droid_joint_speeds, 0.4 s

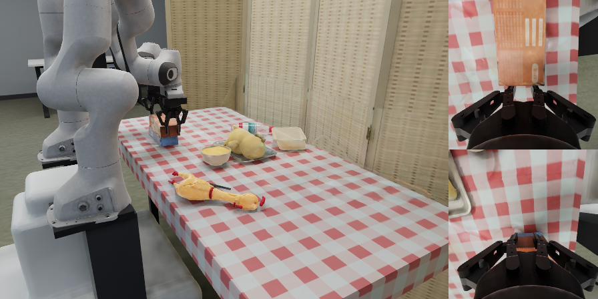R joints 52 16 -6 -135 9 153 93, 364 126 80, 0 6 -100, -99 16 1, 36. L joints 13 0 5 -155 -6 154 77, 381 368 89, -1 -6 -100, -99 14 0, 36. Camera -124 -1156 501, 47 81 -35, 87 -50 -1

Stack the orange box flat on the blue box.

[-0.03, -0.05, 0.01, -0.08, 0.02, 0.04, -0.05, 0.58, 0.03, 0.03, 0.03, 0.04, 0.00, -0.01, 0.05, 0.57]
